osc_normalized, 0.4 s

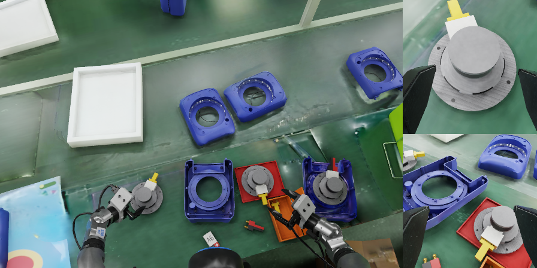R 255 -206 206, 66 67 -34, 71 -70 0, 67. L 312 245 81, 52 -55 -66, -72 -70 1, 68. Camera 47 34 1167, 42 -2 -91, -6 -100 0

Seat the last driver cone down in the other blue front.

[-0.002, -0.002, -0.003, 0.000, 0.000, 0.000, -0.65, 0.025, -0.014, -0.032, -0.060, -0.067, 0.011, -0.66]
